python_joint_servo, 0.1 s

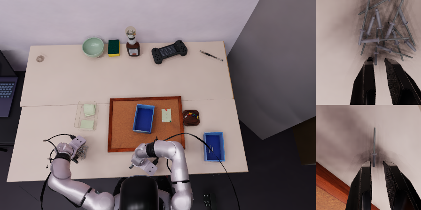R joints -106 -14 109 3 -30 -41 41, 182 29 13, 0 0 -100, -80 61 0, 15. L joints -89 79 -126 22 -68 30 -40, 222 354 13, -2 -1 -100, -58 -82 2, 13. Camera 67 -46 1130, 35 -2 -94, -3 -100 1
right.servo_j([-1.853, -0.237, 1.898, 0.048, -0.524, -0.719, 0.717])
right.gripper.move(0.015)
left.servo_j([-1.548, 1.374, -2.207, 0.389, -1.193, 0.517, -0.704])
left.gripper.move(0.013)

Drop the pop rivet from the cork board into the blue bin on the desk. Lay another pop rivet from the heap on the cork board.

right.servo_j([-1.840, -0.239, 1.909, 0.046, -0.535, -0.706, 0.718])
right.gripper.move(0.016)
left.servo_j([-1.530, 1.368, -2.204, 0.402, -1.197, 0.500, -0.692])
